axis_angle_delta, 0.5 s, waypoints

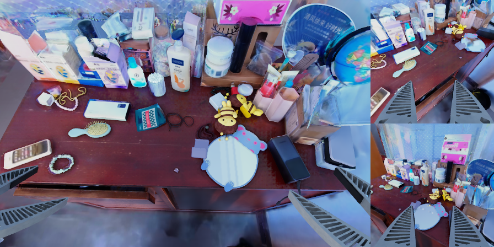R 585 -341 233, 78 41 -47, 47 -88 0, 89. L 552 180 164, 57 -36 -74, -53 -85 0, 96. Base. Camera 508 -122 567, 47 5 -88, 9 -100 -1

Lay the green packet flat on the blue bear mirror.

right position: 0.0 0.0 0.0; gripper: 8.9
left position: 0.0 0.0 0.0; gripper: 9.7
base: 2.5 -0.3 -0.3
